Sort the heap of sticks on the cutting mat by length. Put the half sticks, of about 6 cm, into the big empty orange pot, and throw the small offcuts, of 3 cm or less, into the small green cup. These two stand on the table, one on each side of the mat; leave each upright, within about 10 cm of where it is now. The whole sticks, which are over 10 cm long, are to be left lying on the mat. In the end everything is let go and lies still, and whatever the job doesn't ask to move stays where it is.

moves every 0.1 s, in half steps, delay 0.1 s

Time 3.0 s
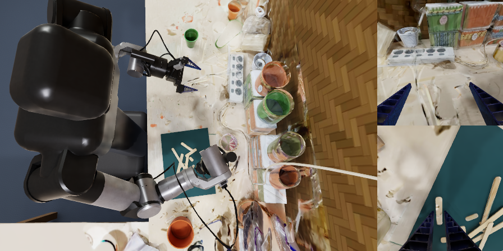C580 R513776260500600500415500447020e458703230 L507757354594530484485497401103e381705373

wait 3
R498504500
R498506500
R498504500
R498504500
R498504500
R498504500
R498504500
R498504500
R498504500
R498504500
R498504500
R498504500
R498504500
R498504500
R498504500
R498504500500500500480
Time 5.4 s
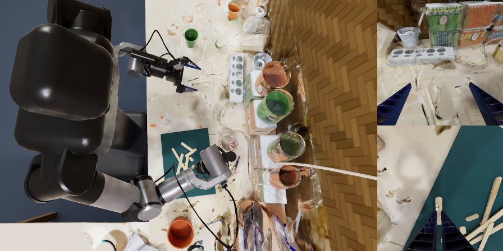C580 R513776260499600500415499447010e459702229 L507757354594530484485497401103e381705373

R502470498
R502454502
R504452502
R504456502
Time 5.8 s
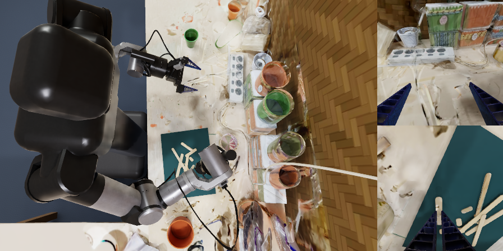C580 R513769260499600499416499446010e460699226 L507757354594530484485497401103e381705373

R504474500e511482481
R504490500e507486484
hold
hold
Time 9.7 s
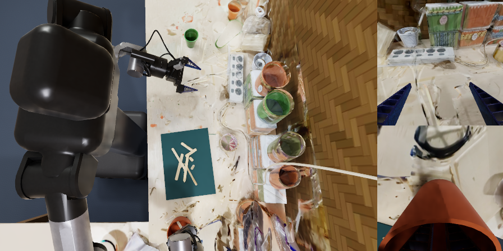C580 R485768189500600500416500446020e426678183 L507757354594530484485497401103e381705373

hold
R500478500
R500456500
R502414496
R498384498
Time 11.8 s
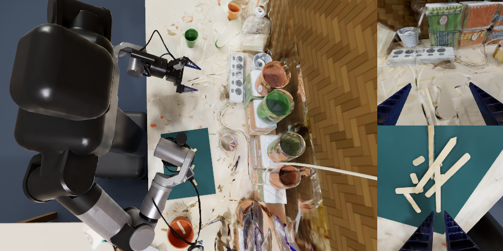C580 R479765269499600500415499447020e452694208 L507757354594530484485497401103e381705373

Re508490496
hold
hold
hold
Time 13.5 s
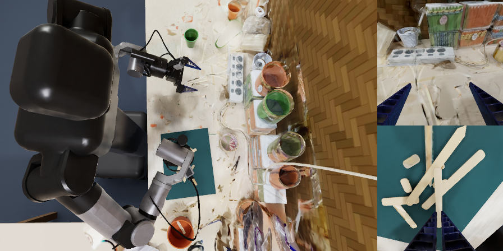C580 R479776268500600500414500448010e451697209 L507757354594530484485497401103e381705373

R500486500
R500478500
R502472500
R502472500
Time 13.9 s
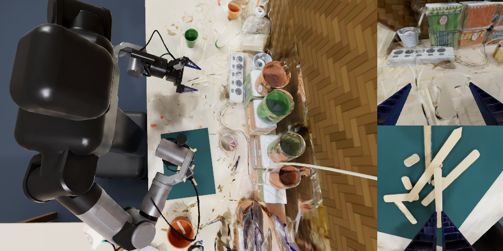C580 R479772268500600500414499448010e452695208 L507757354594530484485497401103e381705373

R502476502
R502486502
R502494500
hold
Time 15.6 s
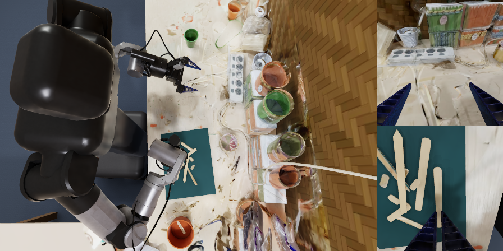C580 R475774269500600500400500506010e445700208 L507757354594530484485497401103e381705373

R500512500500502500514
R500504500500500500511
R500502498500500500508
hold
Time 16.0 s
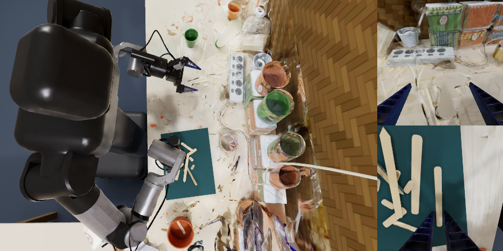C580 R475776269500600500400500507020e444700208 L507757354594530484485497401103e381705373

hold
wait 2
R502478500
R504456500
R553450479500506498500
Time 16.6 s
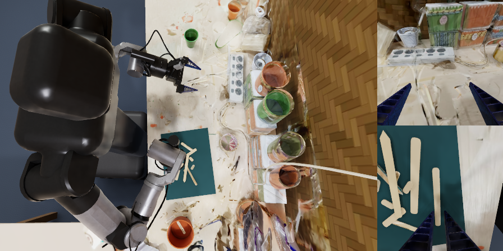C580 R475772269499600500400499507020e446699207 L507757354594530484485497401103e381705373

R592456459500512498500
R592470455498512496500
R567482471500508498500e530470490
R531494486e518480493
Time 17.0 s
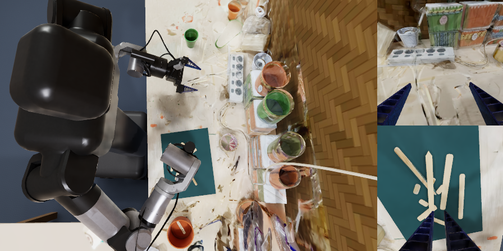C580 R490766262499600500401499513020e451694206 L507757354594530484485497401103e381705373

R514498493
hold
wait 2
R502514502
R502530502
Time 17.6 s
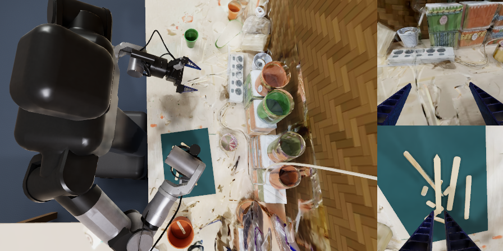C580 R492766261500600500401500514020e452693205 L507757354594530484485497401103e381705373

R498546498
R496552498
R496536498
R498518498
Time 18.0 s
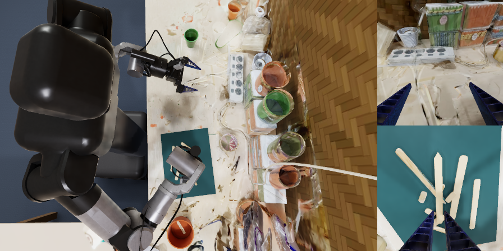C580 R492775261499600500401499514020e451695207 L507757354594530484485497401103e381705373

R500510498
R498508498
R498506500500500500480
R500504500500500500480
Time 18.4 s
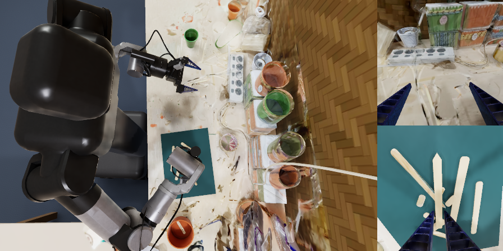C580 R492776261500600500401500514011e451695207 L507757354594530484485497401103e381705373

R500502500500500500490
R500502500500500500490
R500494500500500500490
R500488500
R500478500
R502472500
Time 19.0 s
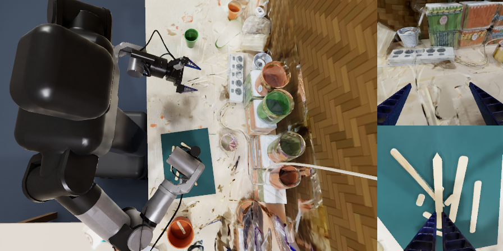C580 R491774261499600500401499514011e451695207 L507757354594530484485497401103e381705373

R502472500
R502474500
R502484500
R504494500
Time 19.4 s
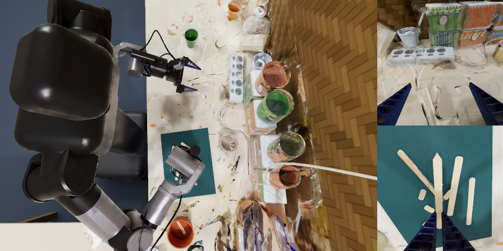C580 R491770261499600500401499514011e451694206 L507757354594530484485497401103e381705373

hold
hold
R514498499
R528500501
R556500503
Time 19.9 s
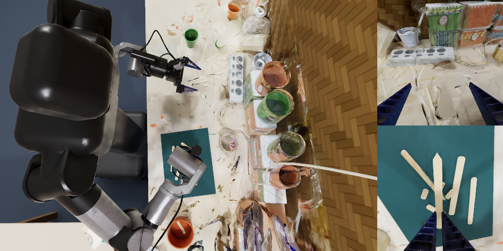C580 R494770261499600500401499514011e454693208 L507757354594530484485497401103e381705373

R576502502
R576516500
R562532501
R532530500
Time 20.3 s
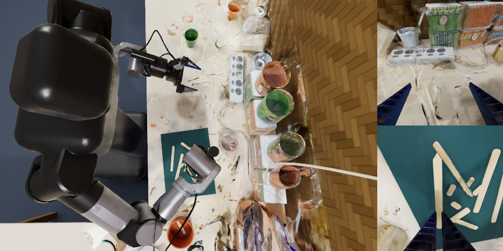C580 R508773262500600501401500513011e459693213 L507757354594530484485497401103e381705373

R510520497
R500510498498500500514
R498506500498500500510
R498502500500500500507
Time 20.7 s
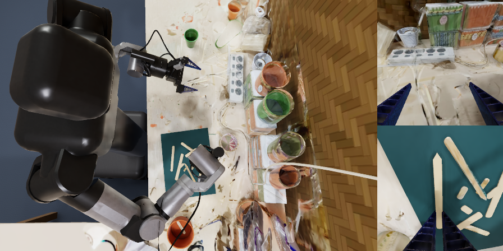C580 R509776262500600500401500514020e461693216 L507757354594530484485497401103e381705373

R500502498
hold
hold
hold
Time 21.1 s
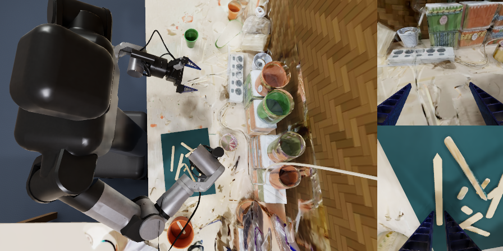C580 R509776262500600500401500514020e460693215 L507757354594530484485497401103e381705373

R498480500
R496458500500504500500
R479452517500536498500
R457460530500568498500
R444476537502574500500
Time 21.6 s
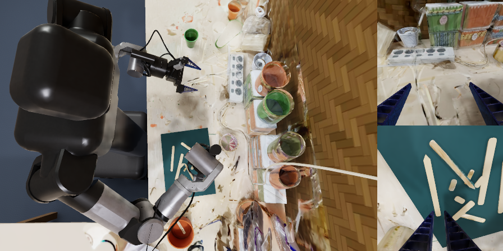C580 R504768264500600499409500541020e459694214 L507757354594530484485497401103e381705373

R444484537502574500500
R457490528500556500500
R469492522500536500500
R487496511500516500500e502496496
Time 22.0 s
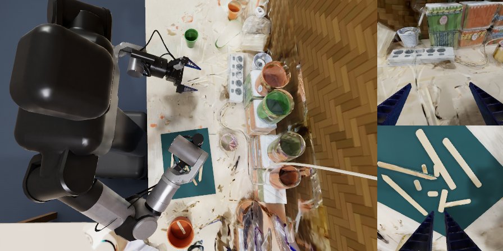C580 R496765269499600500434500575020e454699215 L507757354594530484485497401103e381705373

R494498504e506490492
R504498498
hold
hold
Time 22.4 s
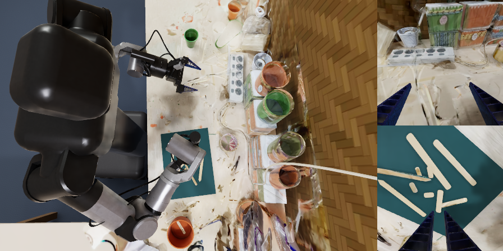C580 R495765270499600500435499576020e454699215 L507757354594530484485497401103e381705373

R500516502
R500532504
R496548502
R496554500500498500500e494506500
R494538498e498500498
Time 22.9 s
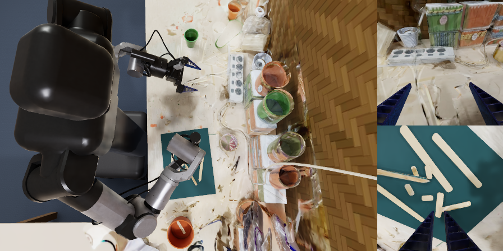C580 R495774271500600501434499575020e453700216 L507757354594530484485497401103e381705373

R496518496
R502508500
R502508500
R500504500500500500480
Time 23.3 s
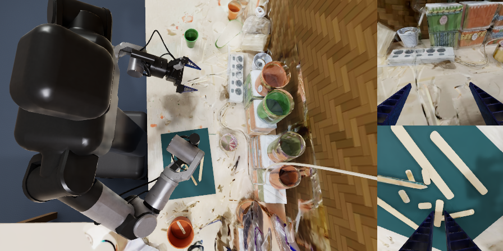C580 R495776270500600500434500575020e453700215 L507757354594530484485497401103e381705373

R500502500500500500480
R500502498500500500488
R500502498500500500488
R500494498500500500488
R500488498e510488491
R500470500e513482489
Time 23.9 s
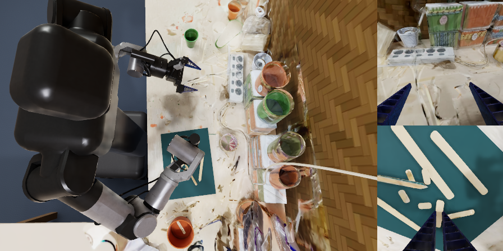C580 R495775270499600500434499575012e453699215 L507757354594530484485497401103e381705373

R502456502
R502452502
R504456500
R502474500
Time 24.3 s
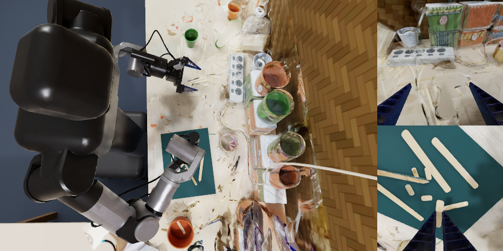C580 R495767270499600500434499575012e455696213 L507757354594530484485497401103e381705373

R502490502e508490496
Re506492496
hold
hold
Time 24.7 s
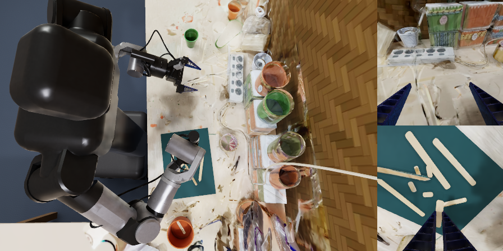C580 R495766270499600500434499575012e456695212 L507757354594530484485497401103e381705373

hold
R499488484
R496476470500496500490
R493456434500490500490
R487444411500486500490
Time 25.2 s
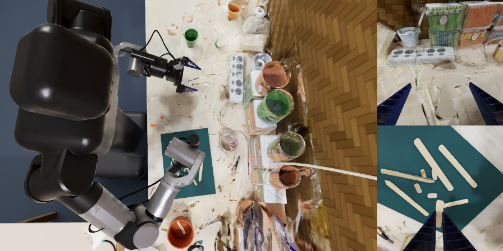C580 R494761264499600501431499572012e454690206 L507757354594530484485497401103e381705373

R490442392498486498490e463426410
R488446390500486498490e456418414
R488456380500484498490
R486464379500484500490
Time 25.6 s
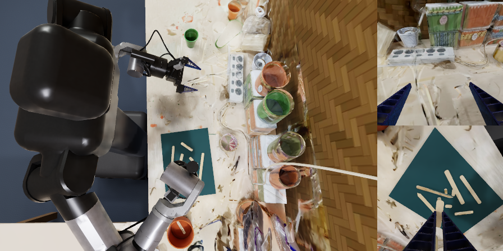C580 R491750241500600501423499563012e445675190 L507757354594530484485497401103e381705373

R484474377498484500490
R486480375498486500490
R483488373498486500490
R485492371500486500490e441442477
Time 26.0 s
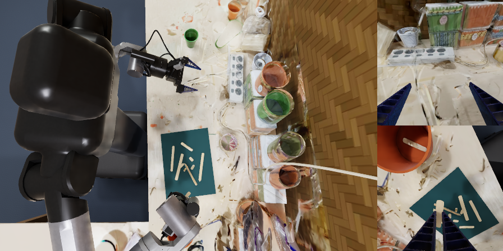C580 R488745216500600500415500552012e432660180 L507757354594530484485497401103e381705373

R483494373500486502490e451452486
R486494375498488500490
R489496404498492500490
R491500434498496500490
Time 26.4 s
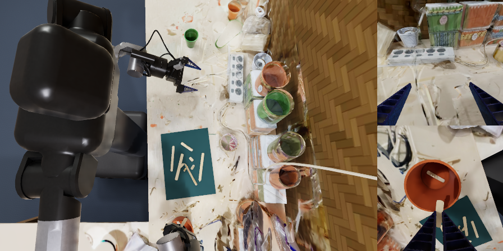C580 R486744193500600500410500543012e425651177 L507757354594530484485497401103e381705373

R494500470
R497500488
hold
hold
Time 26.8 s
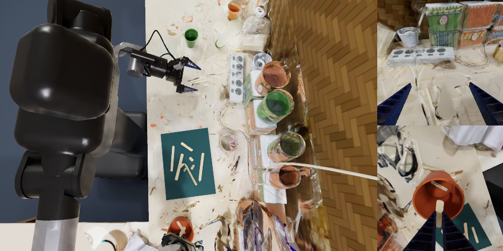C580 R485744189500600500409500542012e423650177 L507757354594530484485497401103e381705373

R500518500
R500534500
R498562500
R502580498
R498586502
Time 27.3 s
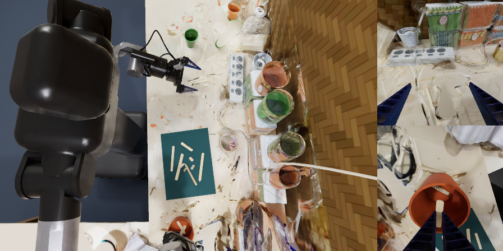C580 R485755189500600500409500542012e424657178 L507757354594530484485497401103e381705373

R500578500
R498556500
R500536498
R502516498500500500514
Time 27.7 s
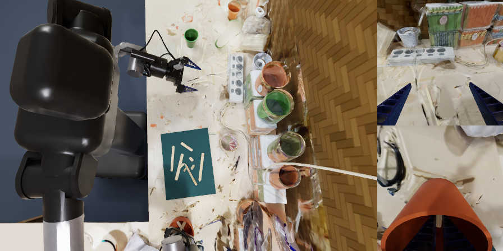C580 R485767189500600500409500542012e425666179 L507757354594530484485497401103e381705373

R500504500500500500508
R500500500500500500505
hold
hold
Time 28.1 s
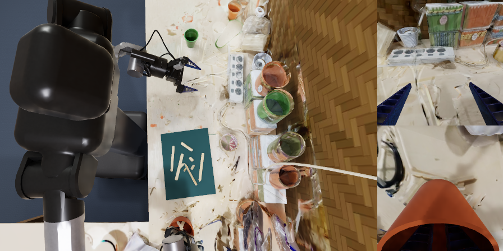C580 R485768189500600500409500542020e425667180 L507757354594530484485497401103e381705373

hold
hold
R500480498
R500460500
R502418498
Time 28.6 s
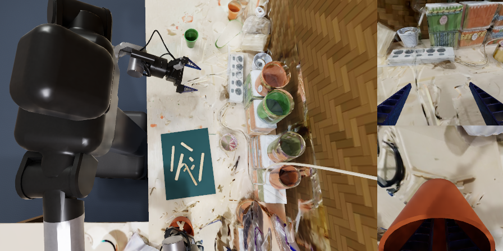C580 R485764189500600500410500543020e425663179 L507757354594530484485497401103e381705373

R498390500
R507394526498484500500
R509414560498472500500
R519456599502456498500
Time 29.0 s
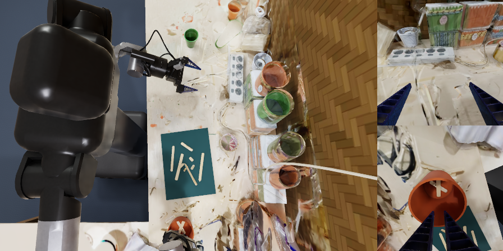C580 R486744195499600500406499534020e426656178 L507757354594530484485497401103e381705373

R526492619500446498500
R523526629502444500500e561592525
R524538625502444500500
R520554617500448500500
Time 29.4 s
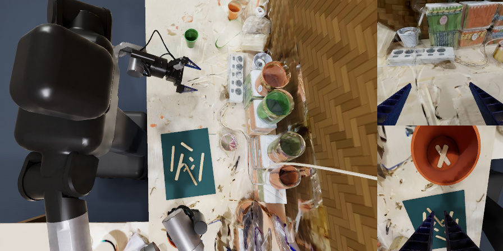C580 R491747219499600500400499496020e436666183 L507757354594530484485497401103e381705373

R520562613500450500500
R517568605500454500500
R517570597500456500500
R510554572500468502500
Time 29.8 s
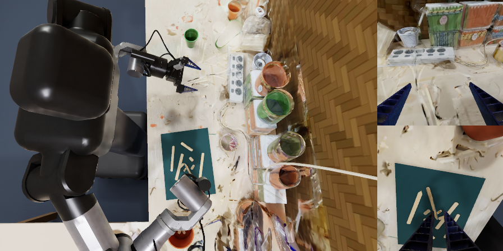C580 R495761241500600500408500462020e448680193 L507757354594530484485497401103e381705373

R508538548500480502500
R507518518498490500500
R502506506
hold
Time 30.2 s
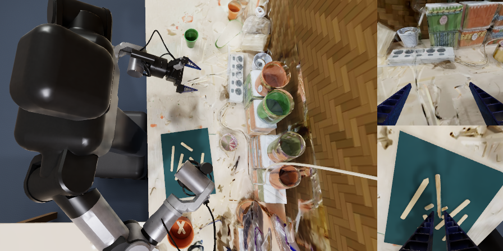C580 R496765247499600500411499454020e452685199 L507757354594530484485497401103e381705373

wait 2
R500516498
R498534498
R494548498
R494554498
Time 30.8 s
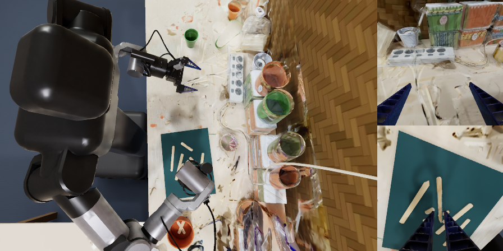C580 R496771247500600499412500453020e452687200 L507757354594530484485497401103e381705373

R496538498
R496520498
R498510500
R496508500
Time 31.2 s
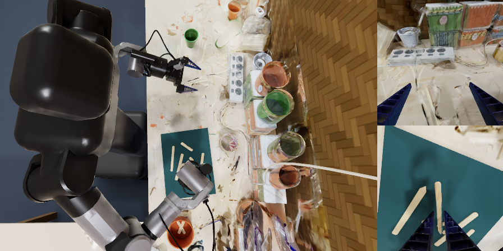C580 R496776247500600499411499453020e452689201 L507757354594530484485497401103e381705373

R498506500502500500480
R498504500500500500480
R498502498500500500492
R498502498500500500492
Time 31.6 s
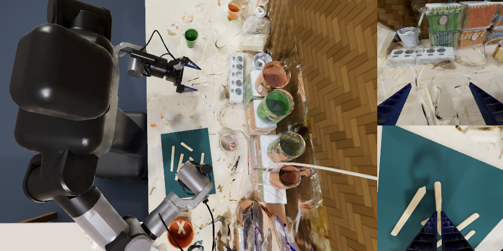C580 R496776247500600500412500453009e451689201 L507757354594530484485497401103e381705373

R498496498500500500492
R498490498
R498484500
R500478502
R502478502
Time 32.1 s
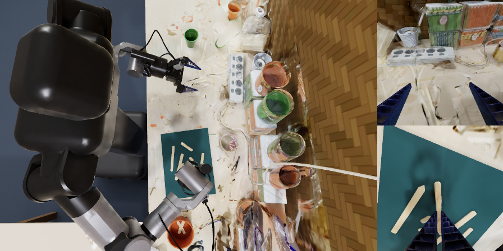C580 R495774247499600499412499453009e451688201 L507757354594530484485497401103e381705373

R502480500
R500490500
R500496500
hold
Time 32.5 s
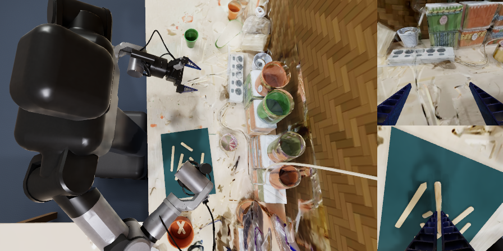C580 R496771247500600500412500453009e452687200 L507757354594530484485497401103e381705373

hold
R501498486500486500492
R503496472500474500492
R508508452500458500492
R507520442500444500492
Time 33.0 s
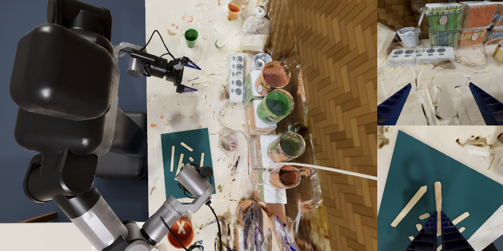C580 R496772242500600500423500436009e451686198 L507757354594530484485497401103e381705373

R504524458498468500492
R501522486500492500492
R500514500500498500514
R498508498500500500512
